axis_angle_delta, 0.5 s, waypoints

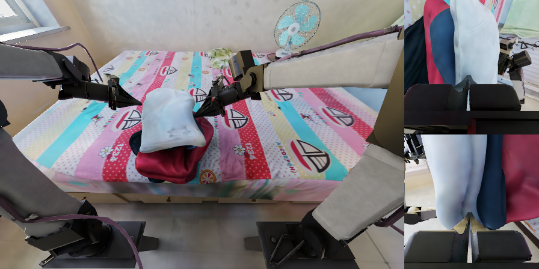R 329 17 190, 6 89 -45, -1 -45 -89, 0. L 395 244 191, 42 -79 -45, 21 -40 89, 0. Camera -10 0 468, 66 0 -75, 0 -100 0

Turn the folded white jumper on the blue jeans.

right position: 2.4 -2.4 -1.1; rotation: 0.93 -0.24 0.28 0.1
left position: -2.0 2.1 -0.9; rotation: -0.54 -0.45 -0.71 0.9
